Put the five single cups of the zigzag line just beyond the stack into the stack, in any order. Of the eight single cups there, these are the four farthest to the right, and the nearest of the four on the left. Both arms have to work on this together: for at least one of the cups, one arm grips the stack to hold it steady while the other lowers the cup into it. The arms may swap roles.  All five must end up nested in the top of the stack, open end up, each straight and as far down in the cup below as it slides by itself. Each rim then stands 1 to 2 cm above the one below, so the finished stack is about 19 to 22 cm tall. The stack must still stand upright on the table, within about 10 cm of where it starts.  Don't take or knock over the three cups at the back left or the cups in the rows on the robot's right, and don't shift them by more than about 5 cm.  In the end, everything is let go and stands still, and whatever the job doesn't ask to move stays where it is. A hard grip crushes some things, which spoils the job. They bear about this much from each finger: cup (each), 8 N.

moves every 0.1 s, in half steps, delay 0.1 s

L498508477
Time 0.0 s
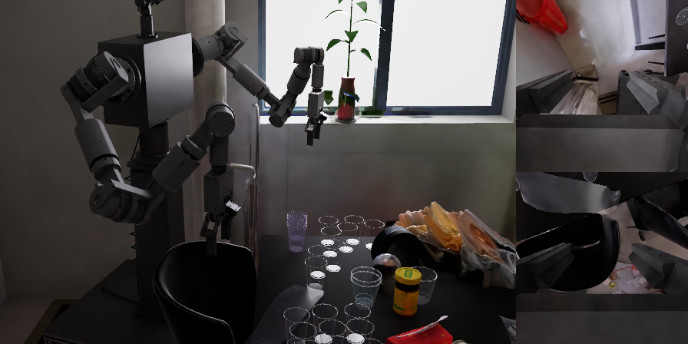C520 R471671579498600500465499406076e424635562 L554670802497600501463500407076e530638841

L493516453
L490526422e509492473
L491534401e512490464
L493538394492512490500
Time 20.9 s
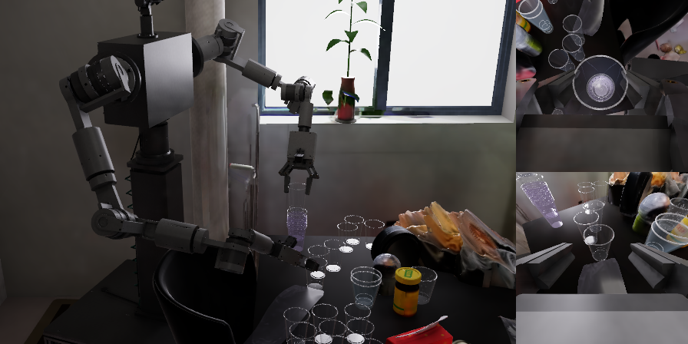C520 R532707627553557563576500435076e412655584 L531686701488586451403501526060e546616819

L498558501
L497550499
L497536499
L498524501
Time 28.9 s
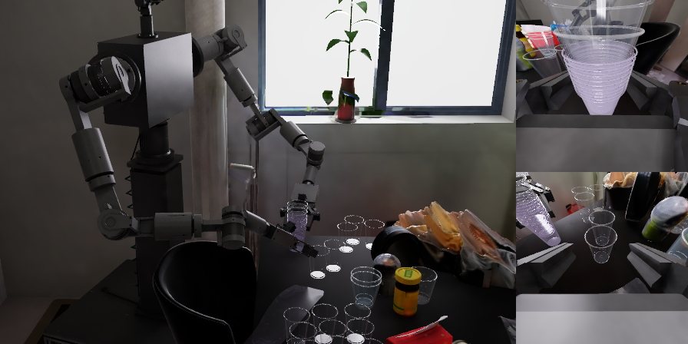C520 R537709651563557552564500423073e407658588 L531714700476534409403500526067e513651835

R504502505
hold
hold
R509508507
R516516515
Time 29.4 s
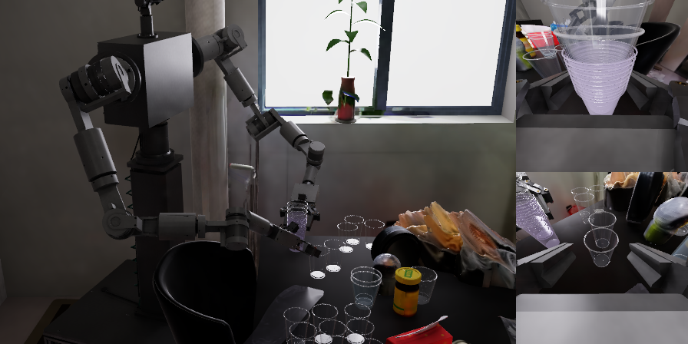C520 R538710652563557552564501423073e410659591 L531714700476534409403500526067e513651835

R526526524
R535530532
R533528531
R529524528
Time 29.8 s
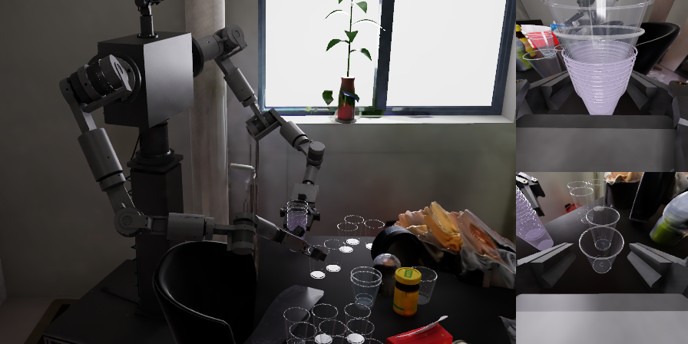C520 R544716657563557552564500423073e415659596 L531714700476534409403500526067e513651835

R522516520
R516510513
R508506505500500500488
R503502503500500500488
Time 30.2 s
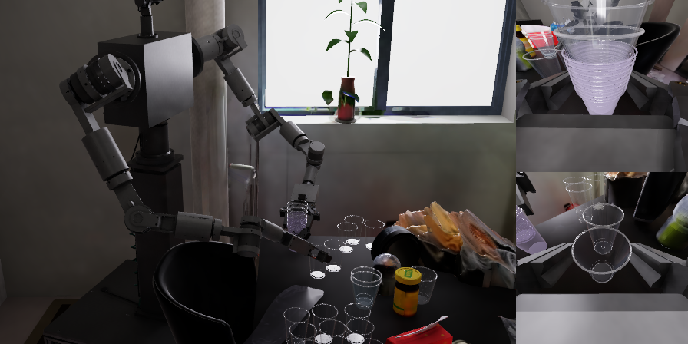C520 R548719661563557553564501423070e419659600 L531714700476534409403500526067e513651835

R501502502500500500491
hold
hold
hold
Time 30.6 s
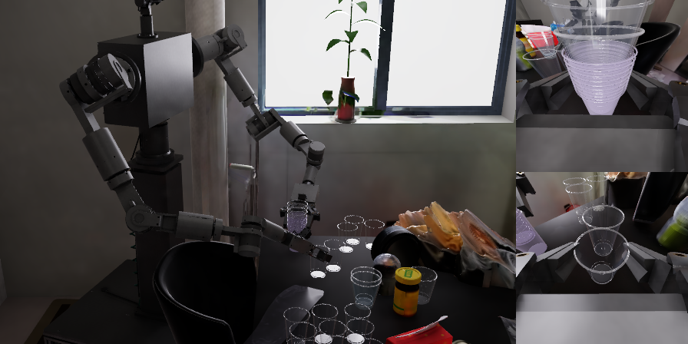C520 R549719661563557553564501423060e419659600 L531714700476534409403500526067e513651835

R498474501
R494450502
R488420509
R482396515
R476390534
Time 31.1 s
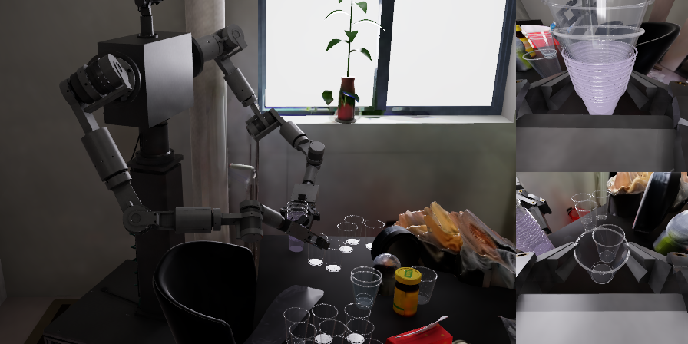C520 R546703664563557553564502423060e419658598 L531714700476534409403500526067e513651835

R472392551
R473402570
R474412584
R476422596
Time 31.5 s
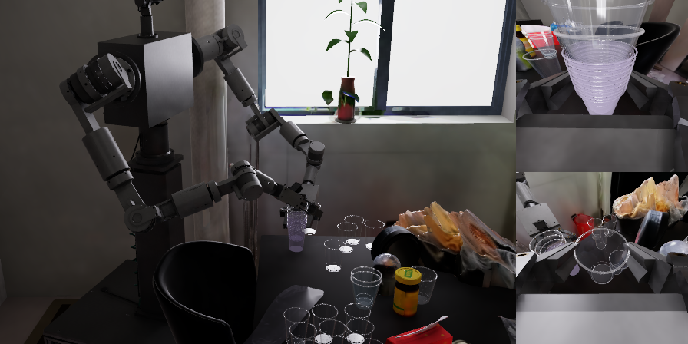C520 R540681677563557552563501422060e422658602 L531714700476534409403500526067e513651835

R478430606
R480448608
R483462604
R490494572
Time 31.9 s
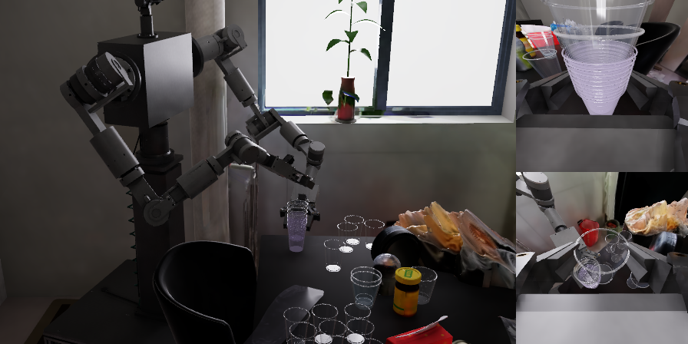C520 R536670700563557552563501423060e428658614 L531714700476534409403500526067e513651835

R496520540
R497516516
R499504503
hold
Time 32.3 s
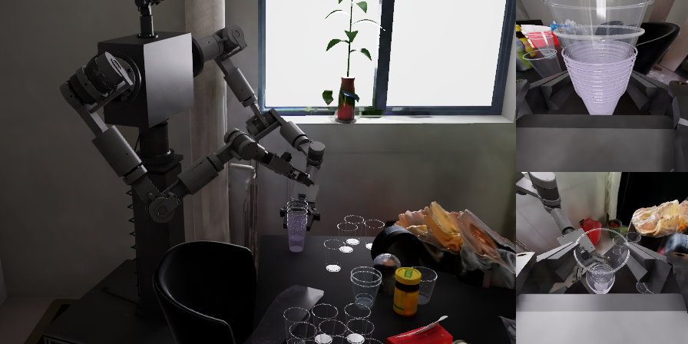C520 R535672705563557552563501423060e427659620 L531714700476534409403500526067e513651835

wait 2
R499514503
R497530503
R496548501
R498560501
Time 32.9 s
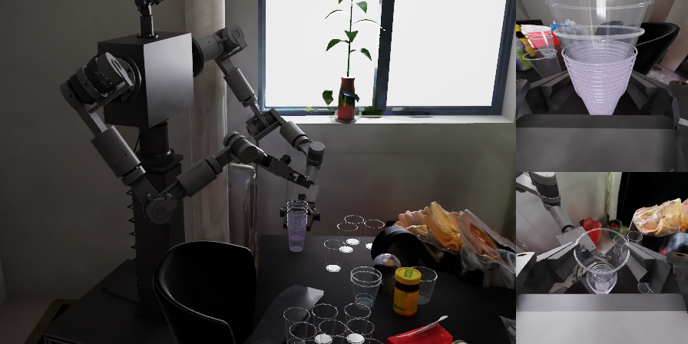C520 R535677706563557553564500423060e425660620 L531714700476534409403500526067e513651835

R500558500
R499550498
R497534499
R500524500
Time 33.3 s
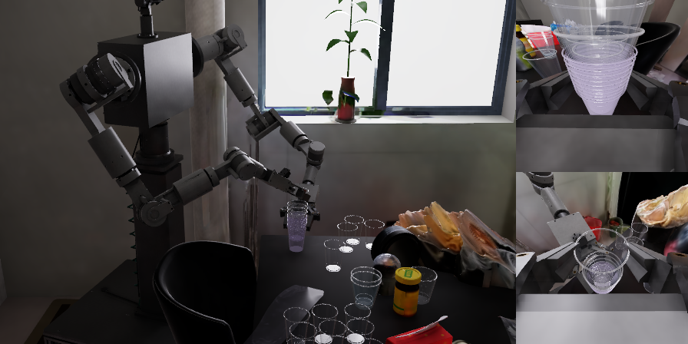C520 R534688706563557552564501423060e421661619 L531714700476534409403500526067e513651835

R500512500500500500514
R500504500500500500514
R500502500500500500510
hold
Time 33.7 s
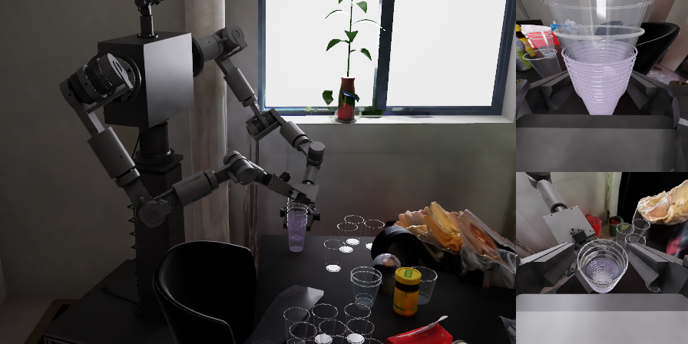C520 R535690706563557553564501423073e420662619 L531714700476534409403500526067e513651835

hold
hold
R485482488
R471462474
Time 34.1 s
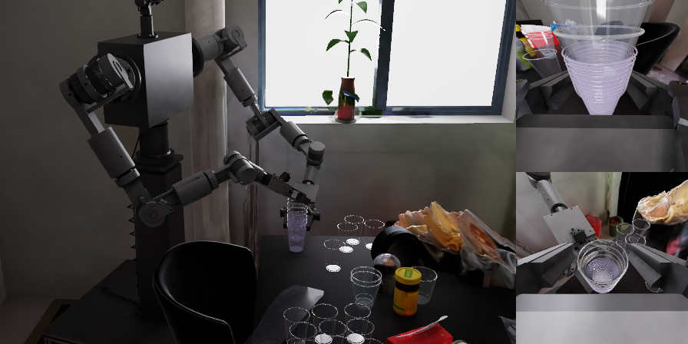C520 R533688705563557553564500423073e419662617 L531714700476534409403500526067e513651835

R480472441
R492488409
R521528394
R545558392
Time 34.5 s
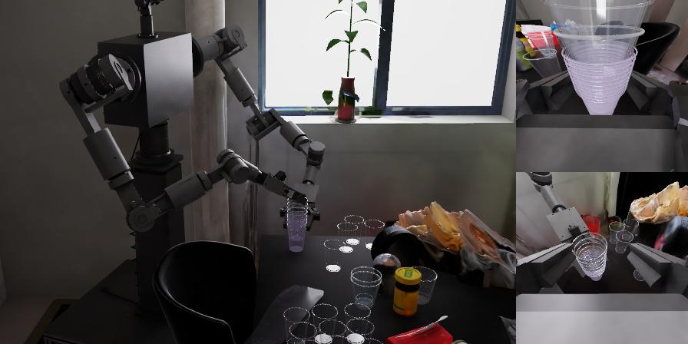C520 R532686689563556553565500424073e417661606 L531714700476534409403500526067e513651835

R551564391
R552564393
R557564406
R558564421
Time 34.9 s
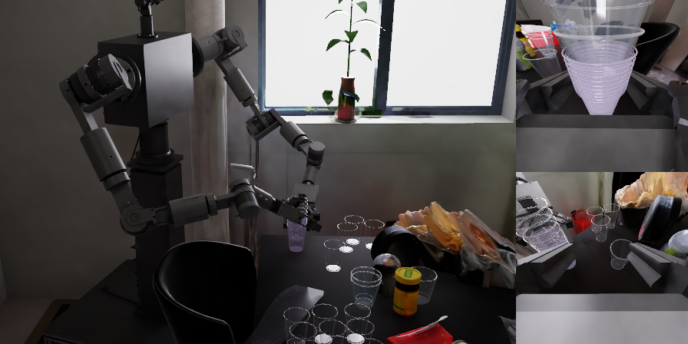C520 R544701666563557553564500423073e419658595 L531714700476534409403500526067e513651835

R546548464
R537534503
R521514511
R506500504
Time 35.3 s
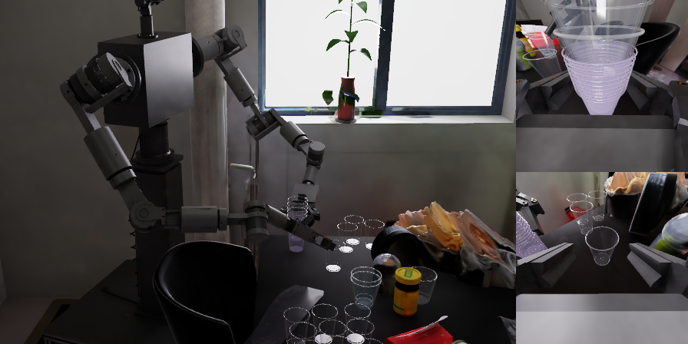C520 R552709663563557553564501423073e423656595 L531714700476534409403500526067e513651835

hold
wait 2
R511510507
R519518512
R529526521
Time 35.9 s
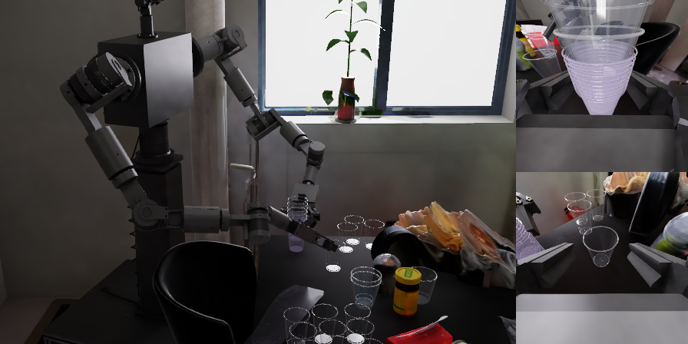C520 R553712663563557552564501423073e426656598 L531714700476534409403500526067e513651835

R536530529
R534528528
R529524528
R520516520
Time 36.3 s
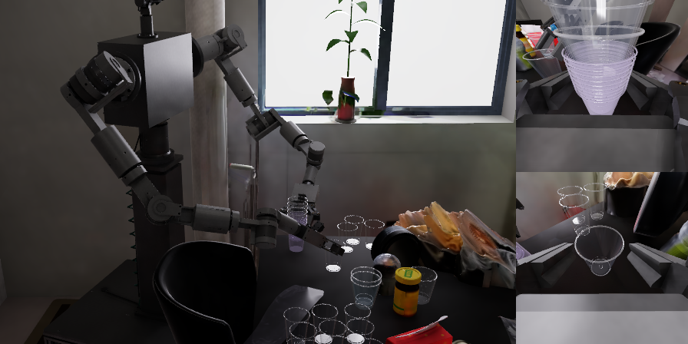C520 R560718669563557553564500423073e432655605 L531714700476534409403500526067e513651835

R514508514
R509504507500500500488
R504502505500500500488
R501500502500500500491
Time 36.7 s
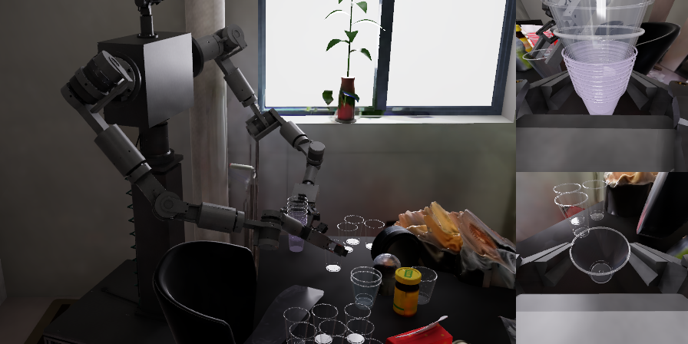C520 R563719671563557553564501423061e435654608 L531714700476534409403500526067e513651835

hold
hold
hold
R496476501
R494450502
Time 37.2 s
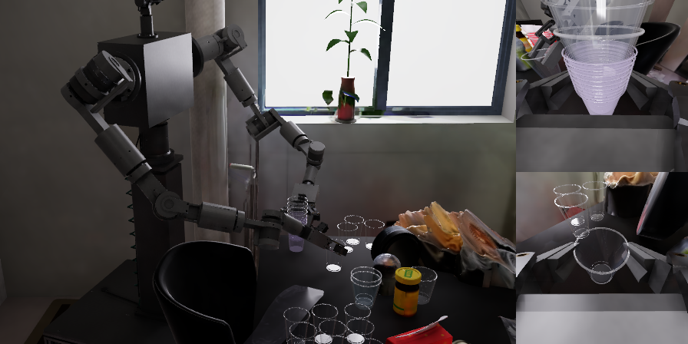C520 R562717672563557553564502423060e435654607 L531714700476534409403500526067e513651835

R486418507
R475394513
R467390525
R462388535
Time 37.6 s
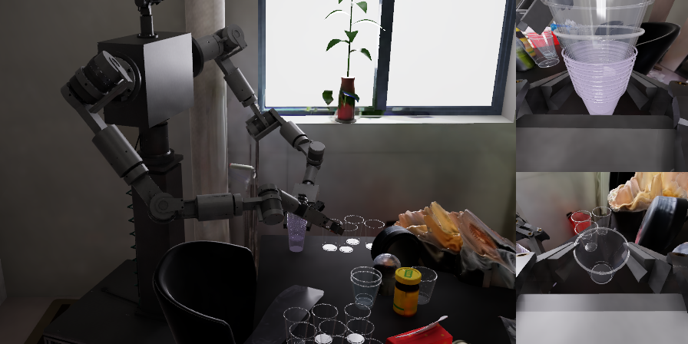C520 R557696676563557553564502423060e433654602 L531714700476534409403500526067e513651835

R454394549
R449400557
R446410567
R442418579
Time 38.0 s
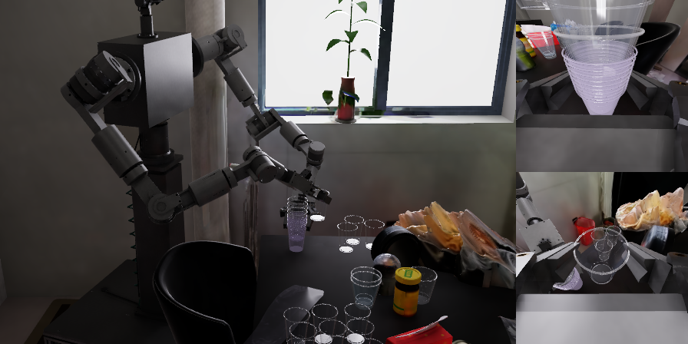C520 R546675687563558552563501423060e434654605 L531714700476534409403500526067e513651835

R442442585
R443462587
R461496561
R480524533
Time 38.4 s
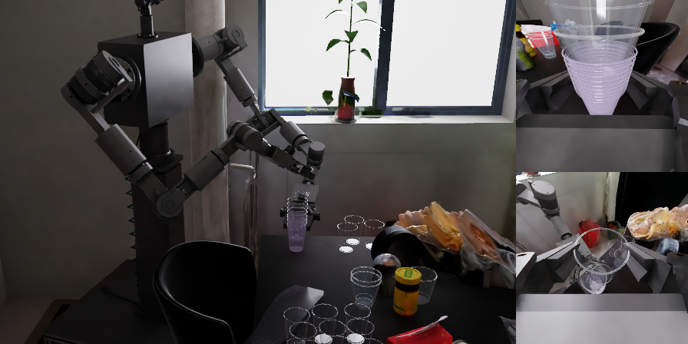C520 R535665705563556553564501423060e434655613 L531714700476534409403500526067e513651835

R492520512
R497506503
hold
hold
